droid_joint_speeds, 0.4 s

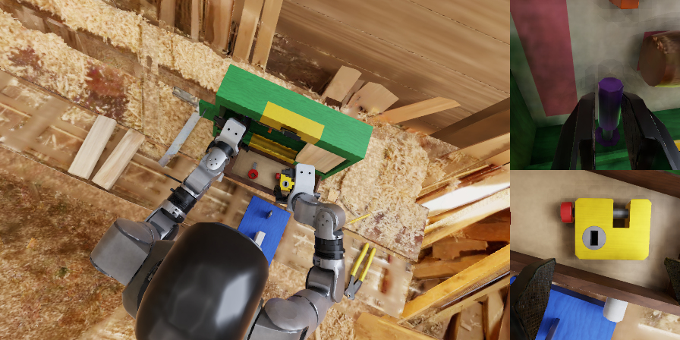R joints -43 -34 21 -1 87 78 -45, 302 -109 65, 39 15 -91, 38 -92 1, 79. L joints -22 -1 -3 8 1 12 6, 406 94 111, 98 -5 -17, -5 -100 0, 16. Camera 71 32 857, 28 -3 -96, 46 -87 16

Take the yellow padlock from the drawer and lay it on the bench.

[0.01, 0.01, 0.00, -0.01, 0.00, 0.00, -0.01, 0.02, 0.00, 0.00, 0.00, 0.00, 0.00, 0.00, 0.00, 1.00]
